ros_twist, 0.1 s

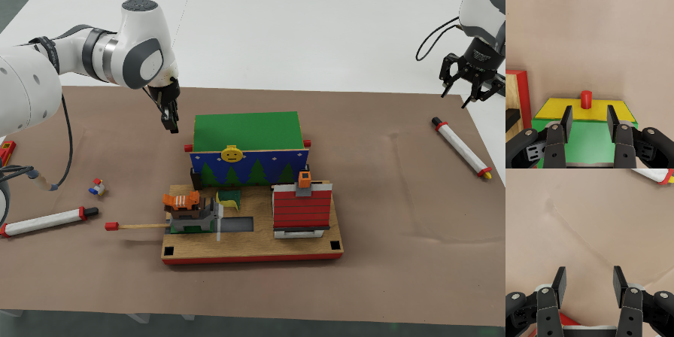R 625 -495 263, -1 0 -100, -71 -70 1, 51. L 619 234 147, 1 0 -100, 99 13 1, 44. Camera -2 -10 827, 57 2 -82, 4 -100 0

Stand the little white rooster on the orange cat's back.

right_twist: {linear: {x: 0.000, y: 0.000, z: 0.000}, angular: {x: 0.00, y: 0.00, z: 0.00}}
right_gripper: {position: 0.051}
left_twist: {linear: {x: -0.072, y: 0.107, z: -0.035}, angular: {x: -0.11, y: -0.05, z: 0.47}}
left_gripper: {position: 0.044}
